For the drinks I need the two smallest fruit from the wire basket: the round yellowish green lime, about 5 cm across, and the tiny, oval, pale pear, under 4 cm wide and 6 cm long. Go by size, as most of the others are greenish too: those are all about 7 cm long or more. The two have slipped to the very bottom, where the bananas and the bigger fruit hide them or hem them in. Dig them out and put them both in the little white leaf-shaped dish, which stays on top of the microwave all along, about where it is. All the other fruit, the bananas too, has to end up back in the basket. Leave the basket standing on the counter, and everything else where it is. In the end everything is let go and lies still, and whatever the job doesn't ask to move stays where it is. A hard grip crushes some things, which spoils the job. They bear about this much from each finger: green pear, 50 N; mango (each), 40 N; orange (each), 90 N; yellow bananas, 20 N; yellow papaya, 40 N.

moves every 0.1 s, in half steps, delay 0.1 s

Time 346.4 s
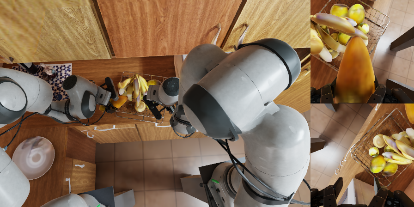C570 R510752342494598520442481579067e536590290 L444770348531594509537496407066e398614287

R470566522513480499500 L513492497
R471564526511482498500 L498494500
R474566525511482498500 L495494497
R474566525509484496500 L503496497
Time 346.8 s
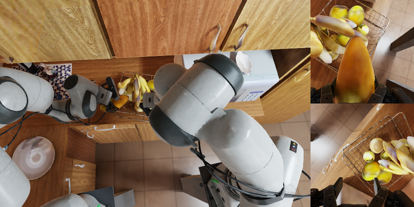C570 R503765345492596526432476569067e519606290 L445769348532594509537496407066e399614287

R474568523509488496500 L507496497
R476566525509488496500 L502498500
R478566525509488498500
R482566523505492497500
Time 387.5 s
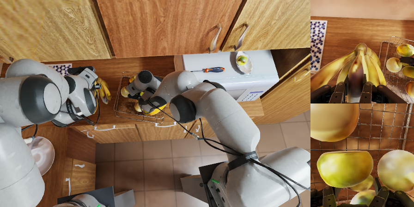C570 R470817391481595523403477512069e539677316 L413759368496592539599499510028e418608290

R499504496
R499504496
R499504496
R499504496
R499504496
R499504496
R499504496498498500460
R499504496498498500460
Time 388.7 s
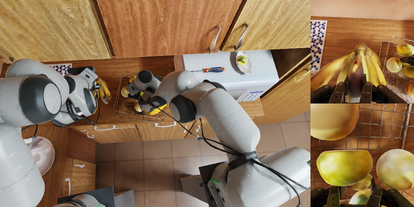C570 R470817391480595523403477512056e539676316 L413759368496592539599499510028e418608290

R500500498500500500506
hold
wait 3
R500496498499500494500
R501496496500500490500
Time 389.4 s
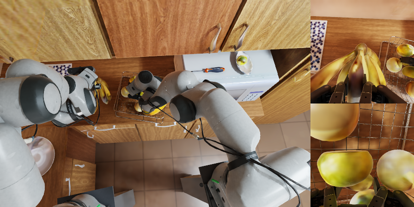C570 R470817391481595523403478512066e539676316 L413759368496592539599499510028e418608290

R499496496500502492500
hold
hold
hold
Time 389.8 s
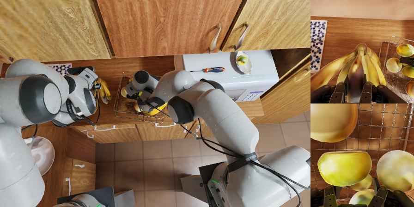C570 R470816390485596523402482512066e537675315 L413759368496592539599499510028e418608290

hold
hold
R500500500500500500460
R500500500500500500460
R500500500500500500460
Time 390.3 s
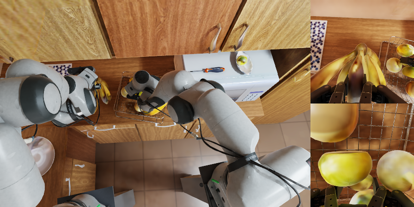C570 R470816390485596523402482512058e537675315 L413759368496592539599499510028e418608290

R500502500500500500460
R500502500500500500460
R500502500500500500460
hold
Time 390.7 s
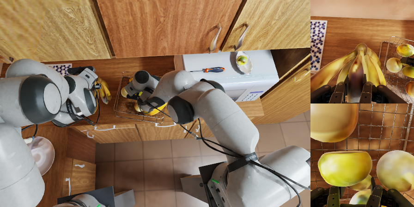C570 R470816390485596523402482512052e536674316 L413759368496592539599499510028e418608290

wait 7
R503480497
R506460491504500501490
R511438486506500501490
R517432481508500502490
R518432477506500501490
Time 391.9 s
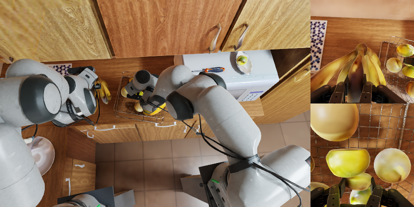C570 R471808389484595526403480511052e534664317 L413759368496592539599499510028e418608290

R520430478506500501490
R520428478506500501490
R524428477
R527430473504502501490
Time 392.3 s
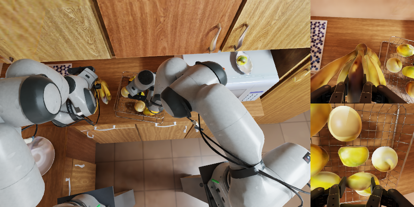C570 R474795385482594529403479510052e529647316 L413759368496592539599499510028e418608290

R529430474
R531430474503502503490
R532434471
R536436471
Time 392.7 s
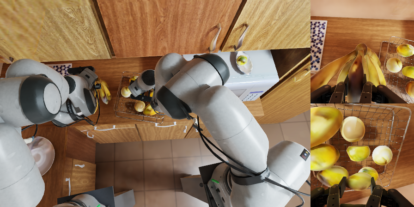C570 R479782380481593531403477510052e526632312 L413759368496592539599499510028e418608290

R539438466497502503490
R541438467497504505490
R545442466495502505490
R548448464495502503490
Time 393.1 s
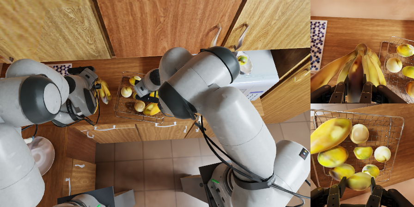C570 R486770374480593530404475512052e528619309 L413759368496592539599499510028e418608290

R549454460493502503490
R551456459491502504490
R555460460489502504490
R558460462489504504490
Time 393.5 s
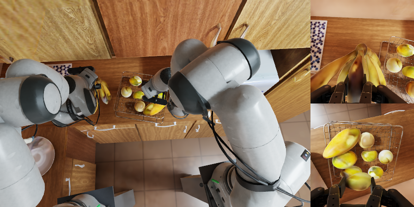C570 R496762367478594526404474514052e535608308 L413759368496592539599499510028e418608290

R559466459489504502490
R555466460490502500490
R560466465490504498490
R563464470492504498490
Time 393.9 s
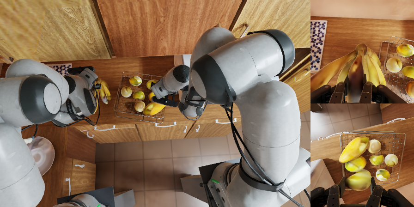C570 R507755359478596519405475518052e548599309 L413759368496592539599499510028e418608290

R563464470493504494490
R562466472496504491490
R565464476496504489490
R565466478499506487490
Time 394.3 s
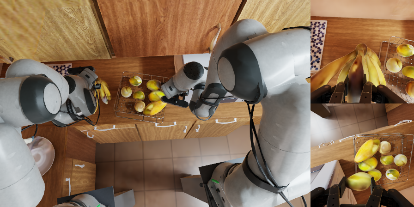C570 R520749355484597516404480521052e559590305 L413759368496592539599499510028e418608290

R570468484502506484490
R566466491504506482490
R564468491505506479490
R572468499507506477490
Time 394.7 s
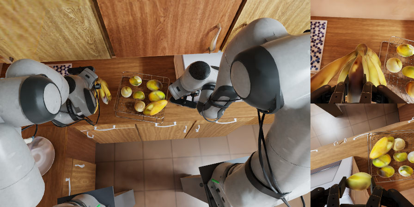C570 R534743352496598517403492525052e562583298 L413759368496592539599499510028e418608290

R569468502510506476490
R568474500509508478490
R571474504511508478490
R571474504513506478490
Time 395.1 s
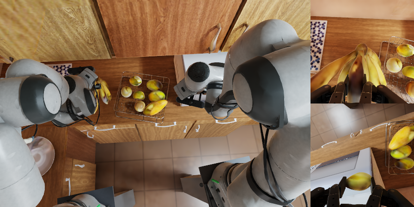C570 R548738354514596523404507528052e560578290 L413759368496592539599499510028e419608290

R570476506515506479490 L530500505
R568478508517506479490 L560500508502500500500
R570480508517506481490 L580500511
R569482510519506482490e519492490 L576500510
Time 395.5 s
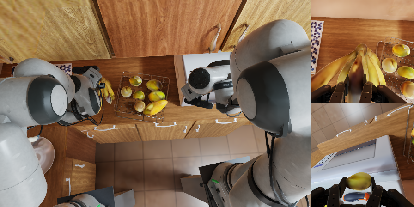C570 R563734356530590532408519533052e561576286 L421759369497592540600499510028e424609290

R568484510519506482490 L561502510
R569486510520506484490 L561502510
R566488516519506488490 L569504510
R567490520519504488490 L569504510
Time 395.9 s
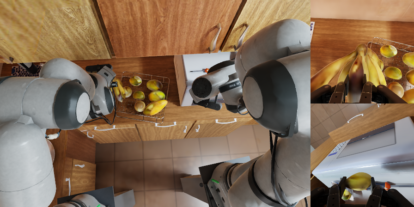C570 R578730360543580542412526540052e563575286 L436759371497592540600499510028e437609290

R569494521519502490490 L567504512
R564496523518502494490 L565504511
R563496527515500495490 L565506511
R564496532515500495490 L565508511
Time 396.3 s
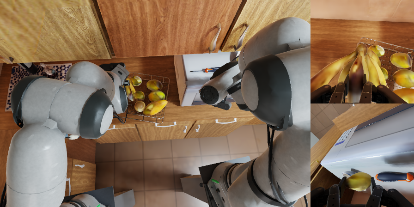C570 R592729365549570551415527545052e563577289 L451759373497592540600499510028e450611288

R562500533515500499490 L562514517
R560502535514498501490 L559520520501500504500
R557500536512498503490 L556522524
R534500520508500502490 L534516514
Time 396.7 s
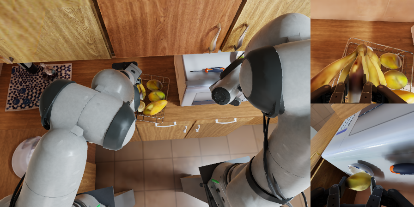C570 R605728373550564559415524547052e565579293 L465762376496592540600500510028e462616285

R525502516505498503490 L513522515
R523502518505498503490 L493532519498498501500
R534502520505498503490 L499538522
R527502515 L510532517
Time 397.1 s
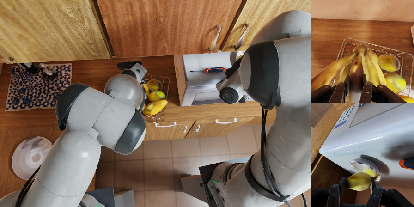C570 R611728377549561562414522547052e566581297 L469766379495592539599501510028e468622285

R514502511503498505490 L508520510
R515502508 L500518508
R515502506 L498516510
R511502507501500502490 L500516508500500502500
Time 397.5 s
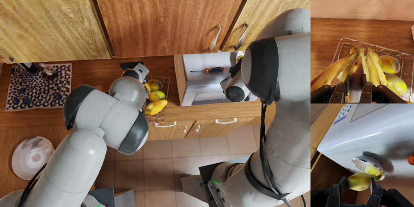C570 R615728380548561564413520546052e568583299 L470770381495592539599501510028e469627285

R505502503 L501512506
R508502502e516500504 L499512504
R511500505503500503490e518500502 L496516499
R509498504 L493520494
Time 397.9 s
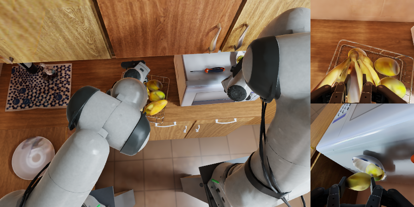C570 R617728382547560564413519546052e569583300 L471771383495592540599501510028e470629285

R505498497 L495516497
R497500495 L497512495
R499500496 L495512495
R499500496 L495512495
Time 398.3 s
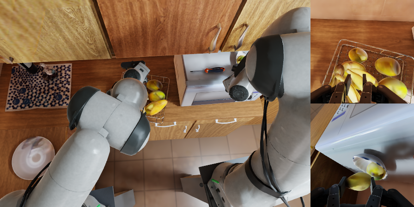C570 R618728383547560565413518546052e570583300 L471772383495592540599501510028e470630286

R499500496 L495512495
R499500496 L497510497
L498504500
hold
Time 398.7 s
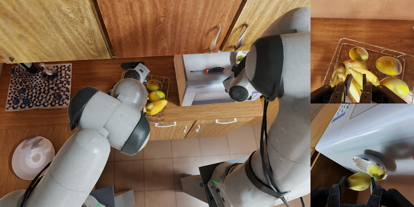C570 R617728382546560565413518546052e570583300 L471773383494592539599502510028e470630286

hold
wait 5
R503504507 L491498487498486491518
R505508514 L481496477498474481518
R508514518 L472492473500468475516
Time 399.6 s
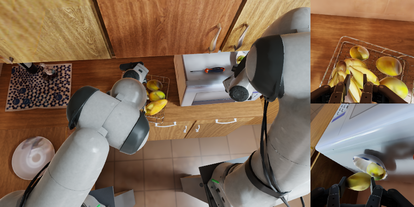C570 R618728383546560565413517546052e570584300 L469773381495592538598498518035e468630287

R508518516 L473494473500468475506
R507518514 L476500472497470477500
R505518514 L480502471497470477500
R505520514 L478504472497468477500
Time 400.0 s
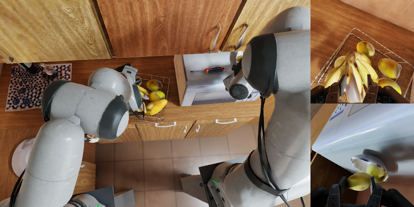C570 R619731385546560565413518546052e570586304 L464773376503593537590482540046e454625292

R505522512 L477506474497470479500
R503516507 L488504483497482487500
R503512507 L493506486498486489500
R501510506e513506507 L493508488498484489500
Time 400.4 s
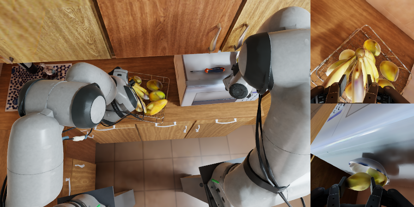C570 R620734387546560565413517546052e570589306 L460774372508593535578472556046e440624295

R503512505e514508510 L487508487498484489500
R505512503 L486508489498488491500
R503508505 L498504491499492494500
R499512506 L499504494499494496500
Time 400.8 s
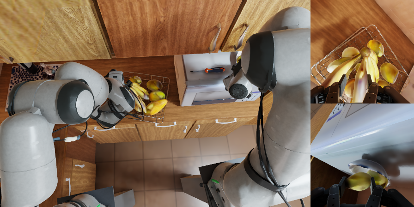C570 R620735388546560565413517546052e571590307 L458775369511593535570467564046e433625297

R501518504 L499504496
R503518505 L499502498
R501512504
R501504502
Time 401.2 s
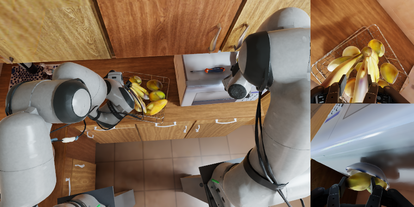C570 R620737388546560565413518546052e571591309 L458776369512593535568467565046e432625297

hold
hold
hold
hold
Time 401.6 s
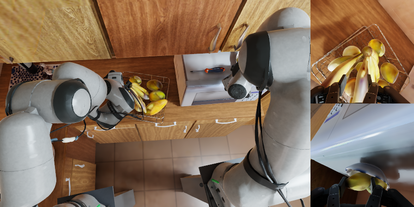C570 R620738388546560565413517546052e571592309 L458776369512593535568467565046e432625297

hold
hold
R500502500500500500514 L516496494505506514500
R500502500500500500512 L534492487510512529500
R495488495500500500512 L543510492511512533500
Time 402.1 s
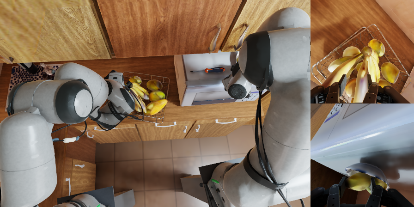C570 R620738388546560565413517546055e571591309 L459776368508593537572469562046e436626296

R493476488500500500506 L538528505510508527500
R484456474 L502552525505504514500
R478446464 L481560535
R472452461 L493536529
